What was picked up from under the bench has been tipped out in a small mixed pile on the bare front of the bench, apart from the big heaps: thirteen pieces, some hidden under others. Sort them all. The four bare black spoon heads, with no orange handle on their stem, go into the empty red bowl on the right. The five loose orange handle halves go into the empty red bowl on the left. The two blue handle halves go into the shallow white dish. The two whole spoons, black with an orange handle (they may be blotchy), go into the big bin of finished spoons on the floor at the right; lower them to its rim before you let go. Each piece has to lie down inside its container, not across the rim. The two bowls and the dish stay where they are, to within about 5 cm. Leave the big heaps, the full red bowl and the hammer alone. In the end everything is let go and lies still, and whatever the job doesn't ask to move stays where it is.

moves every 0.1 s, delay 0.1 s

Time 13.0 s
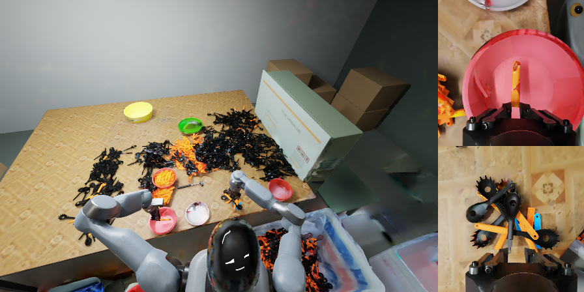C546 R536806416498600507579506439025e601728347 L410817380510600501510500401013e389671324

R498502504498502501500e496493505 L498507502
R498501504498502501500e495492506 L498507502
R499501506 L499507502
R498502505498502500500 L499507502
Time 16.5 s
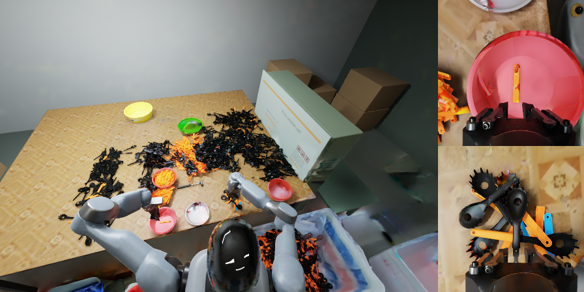C546 R534820419497600503576504436025e594731348 L409813381509600501511500401023e388669321

R500501500500500500475 L500485500
R500501500500500500475 L500471500
R500494499500500500486 L501464503
R500489500500500500493 L501468501
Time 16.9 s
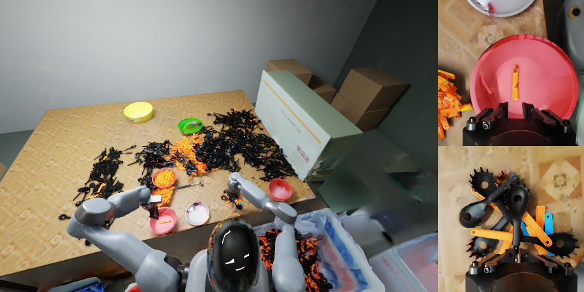C546 R534820418497600503577504436008e594731348 L409803380509600501511500401023e387666317

R501489501500500500493 L501479501e492500483
R502485502501500501493 L500492500e492507488
R502482500 L502498501
R501481501 L501499502
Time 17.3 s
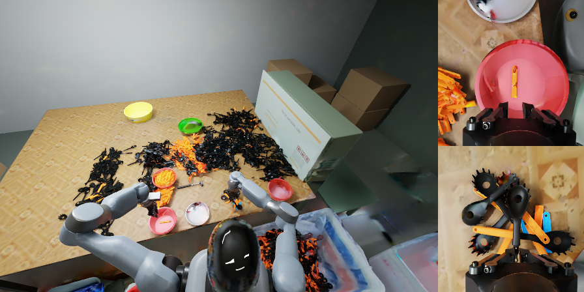C546 R534815418496600503577505436008e595729348 L409798380509600501511500401023e385665312

R500486501
R501489501
R502490500 Le496506496
R501490501 Le495507496
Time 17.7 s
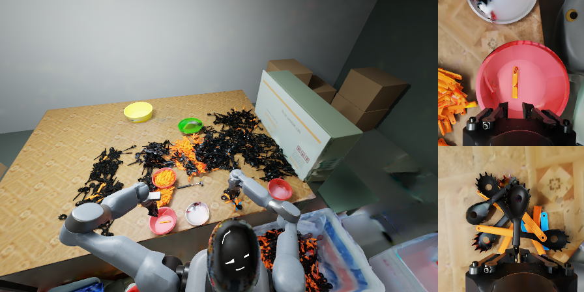C546 R534811418496600503577505436008e597728349 L409798381509600501510500401023e385666312

R501490501
R502490500
R502491500
R501494501
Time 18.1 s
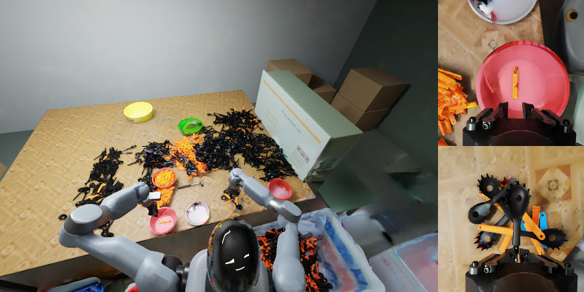C546 R534808418496600503577505436008e597727349 L409798381510600501511500401023e384667311

R500497501
R501498500
R501498500
R501498500
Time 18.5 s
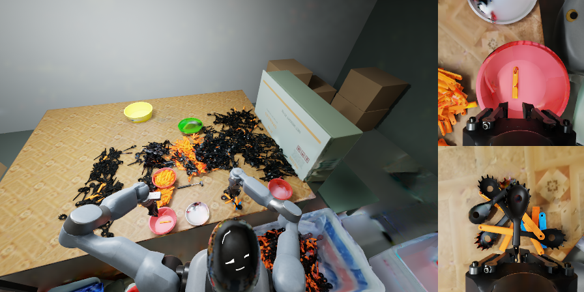C546 R534807418496600503577505436008e598726349 L409798381510600501511500401023e384667312

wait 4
R514496503500502499493 L514501503501505501500
R527493505 L527502506502511502500
R535491507500503499493 L536502508502514502500
R535491506500503499493 L536503507502513502500
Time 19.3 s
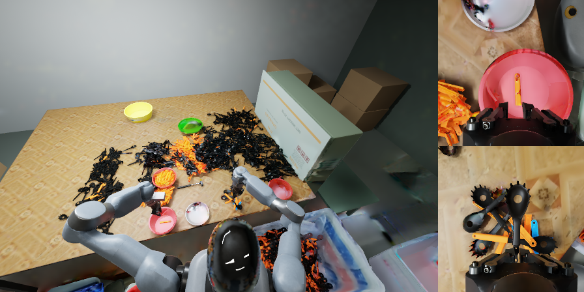C546 R543805420497600503575504434008e602725347 L417799383507600502499503400023e387665316

R532491506501502499493 L534503506502512502500
R533491506501502498493 L534503505502513502500
R533491506500502498493 L535503507502513502500e513500521
R532492506500503499493 L535503506502513501500e513501520
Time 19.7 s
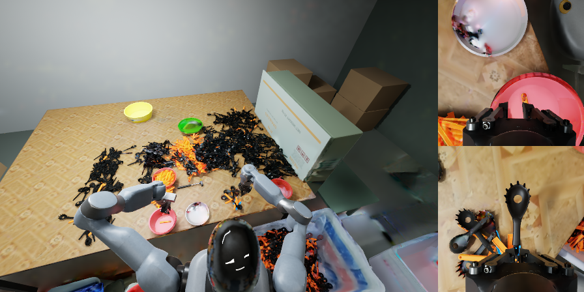C546 R557801422500600504573503432008e608722345 L431800387504600505481506402023e394663326

R535493506500503499493 L535503506502513501500
R536493506500503499493 L535503507502513502500
R534492507 L535503507502513502500
R534494506501503499493 L534503506502513502500
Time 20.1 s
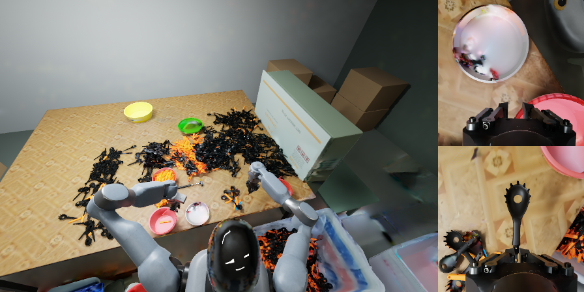C546 R571798425501600504570502429008e613719343 L445801391502600507463508407023e401663335

R536496506501503499493 L535503506502513502500e518503519
R535497506500502499493 L534503506502512501500e518504518
R535497507500503499493 L534503505502512501500
R535498507500503499493 L534503508503513502500
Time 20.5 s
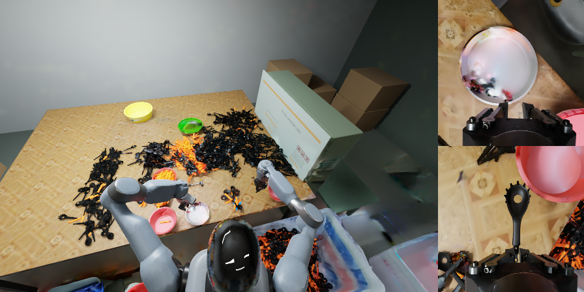C546 R587796428503600504567501426008e617717340 L460802394501599511445509417023e411663344

R536499507501503499493 L534502508502513502500
R536499507501503499493 L533503508502512502500
R536499507500503499493 L534502509503512502500e522506516
R535499507500503499493 L533503508502512502500e521507515
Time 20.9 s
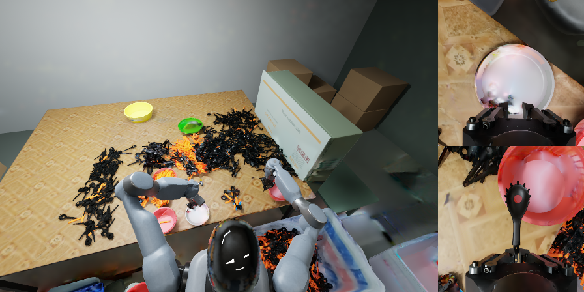C546 R599795430504600505565501424008e619716340 L472803398500599514432510428023e420663351

R536500507501503498493 L533503508502512502500
R537501506501503498493 L534502509502513502500
R536502505500503499493 L533502508502513502500
R532512505500504499493 L533503509503512502500
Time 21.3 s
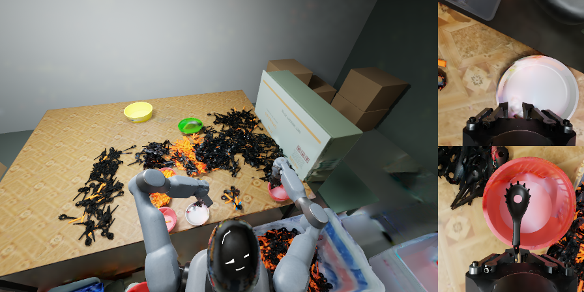C546 R613795433506600505562500421008e619715340 L486804401499599517419509442023e430665357

R528522505500504499493 L534503508503512502500
R522527502 L533502508502512501500e522509510
R514532499499502499493 L533502509502512501500e519511509
R507536498 L533503509502512502500
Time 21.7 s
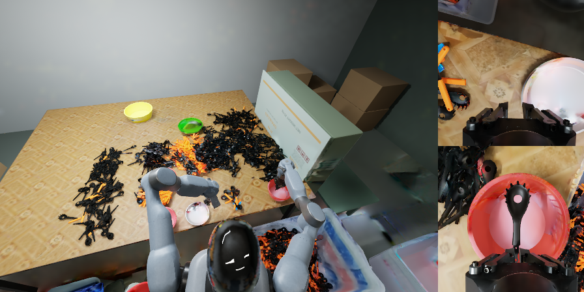C546 R623804436508600506558500419008e616717342 L499805405500598520410509457023e441667361

R500538498 L534503507502512502500
R501533498 L533502509502512502500
R502529498e489515502 L534502509502513502500e517518507
R501525498e490513502 L533502509503512502500e512521507
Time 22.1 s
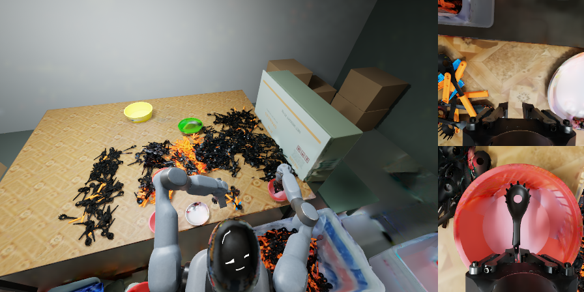C546 R623817436509599506559499419008e612721343 L513805409500597524403506476023e451671364

R498516498 L533504507502511502500
R501506498 L535503508502513502500
L533501510502512501500e515520505
L531502510502511501500e510525505
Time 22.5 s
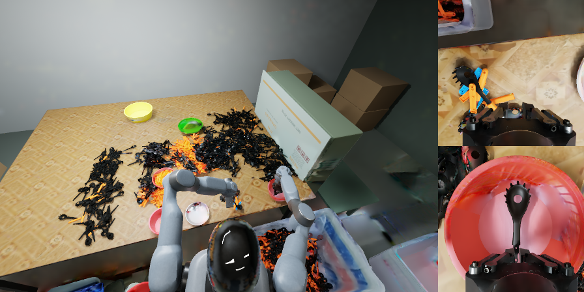C546 R623821435508600505558500419008e610723344 L528807413502596527400504496023e460678367

L530503507502510501500
L527502505502509501500
L522501505501507501500e507519502
L511501504501504501500e496522503
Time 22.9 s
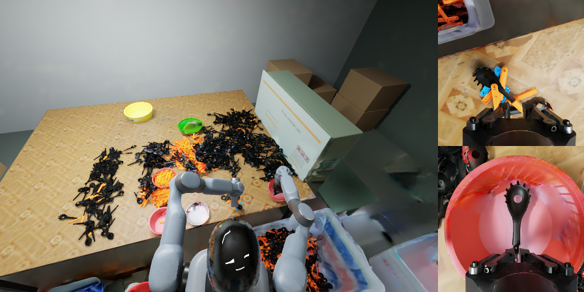C546 R623821435508600505558500419008e610723344 L537807416503596529400501507023e464683368

L510502501500502500500
L510501502500503500500
L512500502501504500500e501515501
L510501502501503500500e498518501
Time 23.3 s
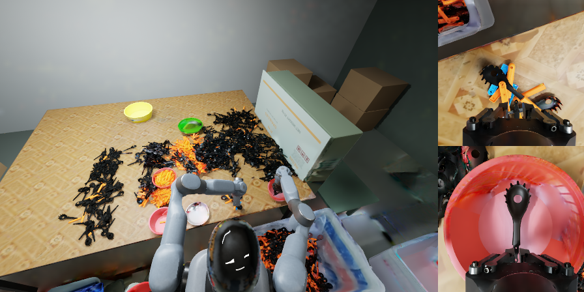C546 R623821435508600505558499419008e610723344 L540807417504595530401500512023e464689368

L508503499499502500500
L508501501500503501500
L509499502501503500500e501513500
L508500500500503500500e497517500
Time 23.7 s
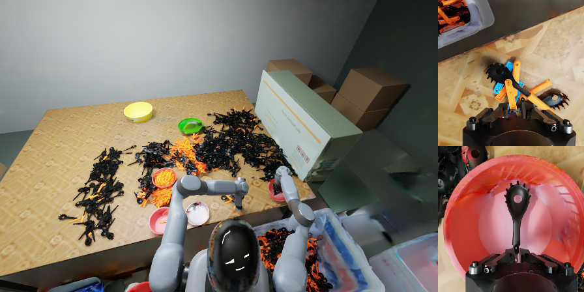C546 R623821435508600505558499419008e610723344 L544808418505595531401500516023e464694368

L503502499
hold
hold
hold
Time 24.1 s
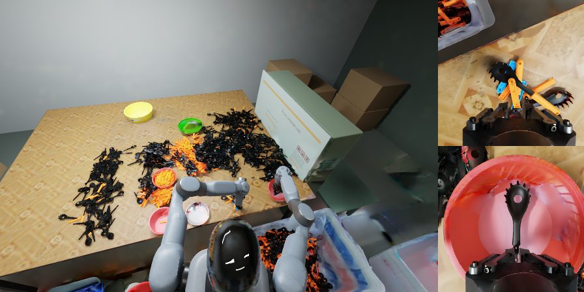C546 R623821435508600505558499419008e610723343 L544808418505595530401500517023e465697368

hold
R500500500501501500517 L502507499504499503500
R500500500501501500517 L503513500509497505500
R498493501500500500514 L504518496509498506500e516523497
R497486502500500500505 L502518496509498506500e513529497
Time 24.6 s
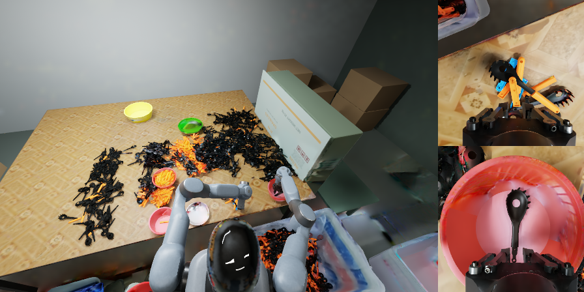C546 R623821434509600505558499418023e611723343 L545812419498592540401492514023e468701368

R498481503 L502518499505498503500
R500482502 L502515501
R500485501 L498510508
R499488501 L500509505e496518498
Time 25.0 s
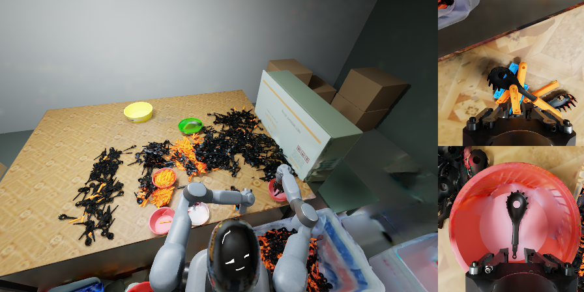C546 R623815435508600505558499419024e613721342 L545818419494590544401488512023e471709367

R499490501 L500508503e495518497
R500491501 L499508502
R500491501 L499507503
R500490501 L500506503
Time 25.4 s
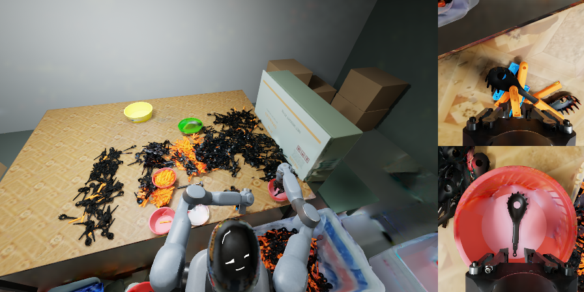C546 R623812435508600505558499419024e614720342 L545821421494590544401488511023e470715366

R499491501 L501506502e497515497
R499494501 L500504501e496514497
R500497500 L499503499
R500498500
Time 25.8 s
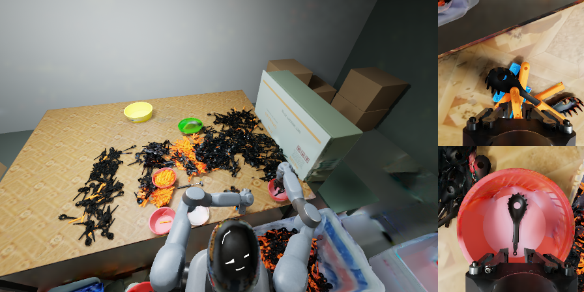C546 R623810435508600505558499419024e615719342 L545822421495590544401489511023e470718365

hold
hold
hold
hold
hold
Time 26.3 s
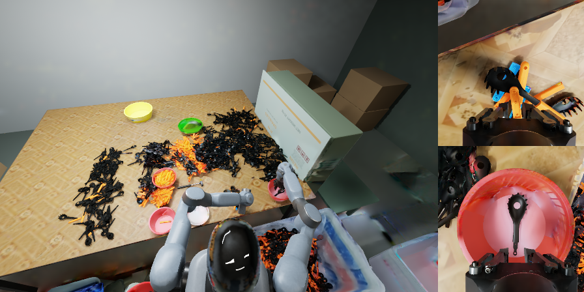C546 R623809435508600505558500418024e615719341 L545822421495590544401489511023e470718365

hold
R500485500 L500500500500500500476
R501470500 L500500500500500500476
R500464504 L500500500500500500487
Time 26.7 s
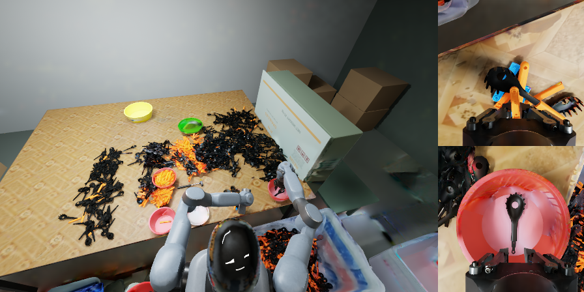C546 R623804434508600505557499418024e616718341 L545822421495590544401489511013e469718365

R499480503 L500493499500500500487e494506499
R498495501 L500486499500500500487e492504500
L502483494
L503482492
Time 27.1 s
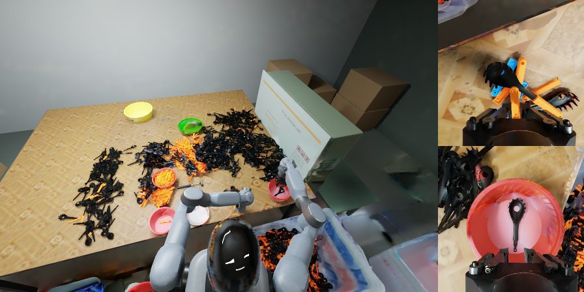C546 R623798435508599506558500418024e618716341 L544818421494590544401488511013e468718365

L503482493
L502487494
L501490494
L501492493
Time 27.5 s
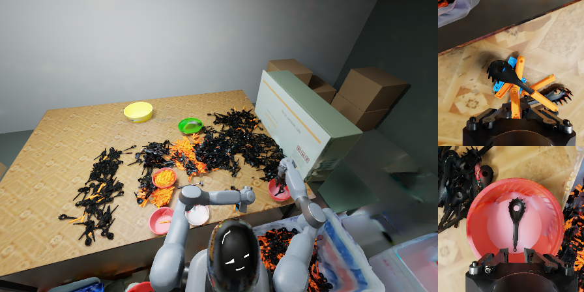C546 R623798435508600506558500418024e618716341 L545812419494590544401488511013e466716366

L502493494
L502494494
L501494495
L501494495
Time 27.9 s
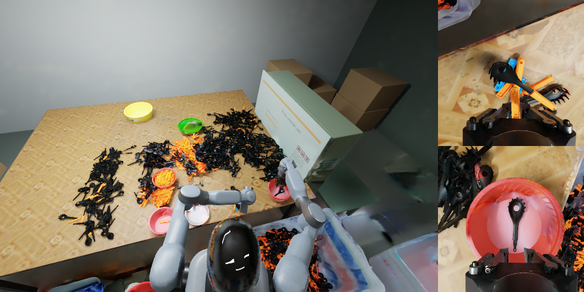C546 R623799435508600506558500418024e618716341 L545809417494590544401488511013e465714366

L501496496
L501498497
L500499498
hold
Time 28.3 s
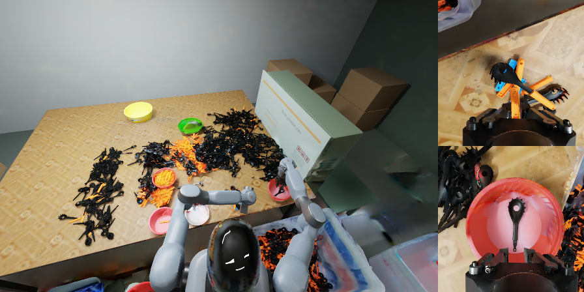C546 R623799435508600506558500418024e618716341 L545808416494590544401488511013e463713367

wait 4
L487498496499505499490
L473496492499509499490
L465495490499511499490
L470496485499513498490
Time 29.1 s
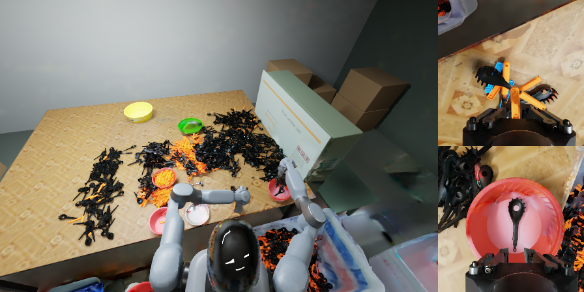C546 R623799435508600506558500418024e618716341 L534806414501590543403490523013e449710366

L470496486499513498490
R494500499500496500500 L469496486498513499490
R488501499501493500500 L469495486499512499490
R484502499501491499500 L469495487499512498490
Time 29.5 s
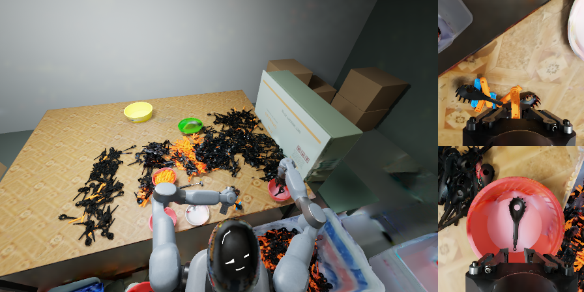C546 R620799435508599506562500422024e619716339 L521804409511591541409493540013e430705362

R480502498502489499500 L468496485498512499490
R475502498502487500500 L467495487499512499490
R475503498502487500500e507496495 L469495487499512498490e459491478
R475503499502487500500e506493497 L467497487499511499490
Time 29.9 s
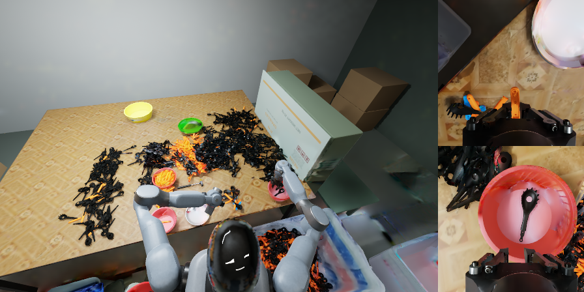C546 R612800433507599510573501432024e621717337 L509802405518591537415495553013e414701354

R477501498502487499500 L468496487499512499490
R476500499502487499500 L468496487498512499490
R475501498502486500500 L467496488498511499490e470479474
R475502497501486500500 L467496488499511499490e473477474
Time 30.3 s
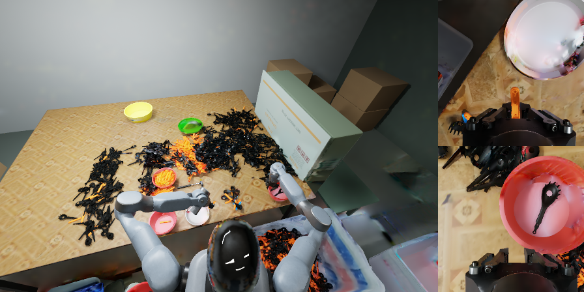C546 R603801433506599514585502447024e623715336 L495800400526591532426498567013e400697343

R476502497501487499500e503490500 L466495488499511499490
R475502498502487500500e503485502 L466496488498511499490
R477501498502487499500 L466496488498511499490
R479500498502488499500 L466496489499510499490e483482474
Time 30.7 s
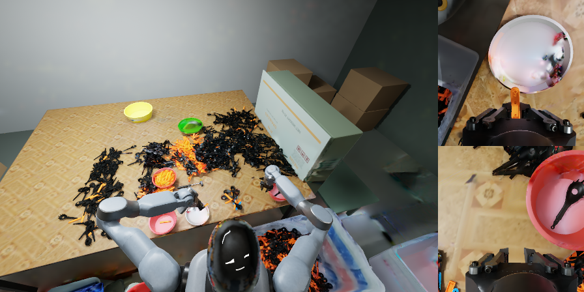C546 R592803431504598517594502465024e624709337 L480798394534591525440500580013e389689329

R476500498502487499500 L465497490499510499490e485481475
R476500498502486499500 L465496490499511499490
R476500498502487499500 L464496492499510499490
R476500498502487499500 L464497492499510499490
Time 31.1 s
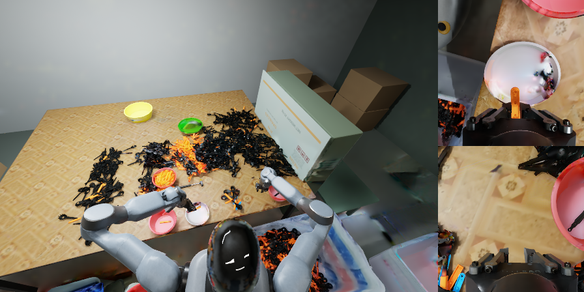C546 R584803430502598520598502480024e623702339 L468796390539590518453502588013e383686320

R474501497501486500500e492477509 L464498492499510499490
R476501497501487499500e490477510 L464498491498510499490
R478500499502487498500 L464499491499510499490
R476501498502487499500 L463499493499510499490
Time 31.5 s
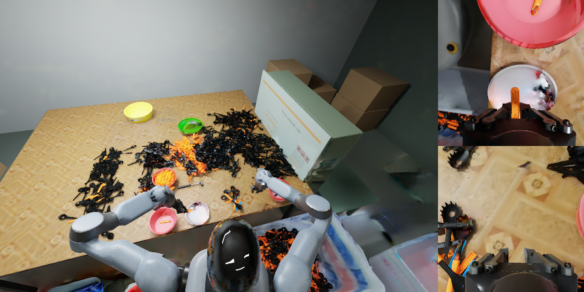C546 R573805429499597523600501501024e620694342 L453795385544589509471505596013e379686309

R475501496501487500500 L463500491498510499490
R475501497501487500500 L463500493499510499490
R476501498502487499500 L462501492499510499490
R476501497502487499500 L462501492499510499490
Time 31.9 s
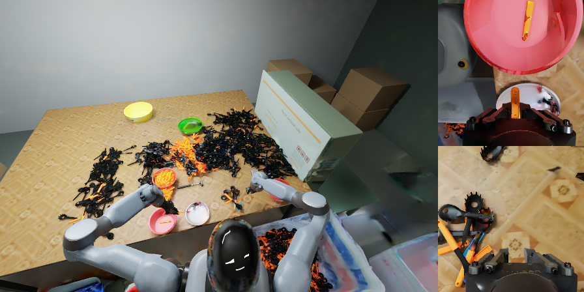C546 R565805428496597524599500517024e617691344 L440795381546589501486506599013e377687305

R475501496501487500500e486485509 L462501492499510499490
R475501496501487499500e484483510 L462502491499510500490
R477500498502487499500 L462503491499509500490
R475501497502487500500 L468514493499509499490
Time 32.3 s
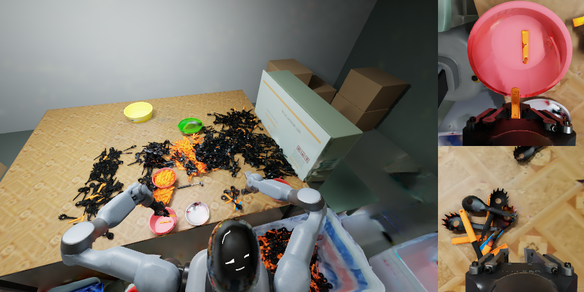C546 R554806426491596525593499537024e611686348 L425795376548587492504507600013e377688304

R475502497502487499500e482487509 L472526494498508500490
R475502496501488499500e478483511 L475529492498507501490
R478500498501488499500 L484531496499503501490e505506516
R480501499502489500500 L492533498
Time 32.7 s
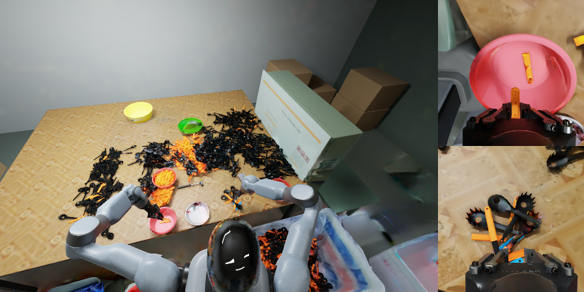C546 R545807424488596525586497551024e605683351 L418805374548587488512508599013e378689309

R482501499502490500500e481487507 L497529498
R485502497501492499500e478483508 L497523498
R493499500500495499500 L496514498
R493499500500496500500 L497512498
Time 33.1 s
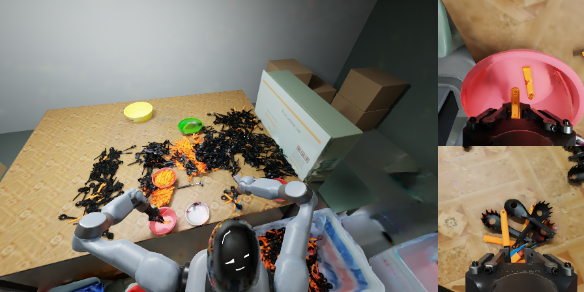C546 R539808423485596525579496561024e599678353 L418815374547587487512508599013e380691314

R494499501501497499500e486489504 L498512500
R491499500501496500500e483487504 L498512498
R494498500501496500500 L498510498
R497500500500497499500 L498509499
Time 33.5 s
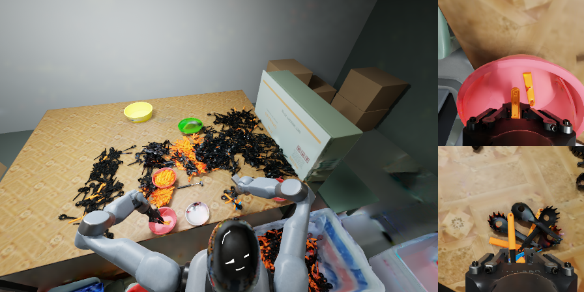C546 R537808423484595526577495564024e595676354 L418818374547587487512508599013e381691317

R494500499 L498509499
R493499500500497500500e489493503 L498509499
R495499500e489492502 L498509498
R498498502 L498506499
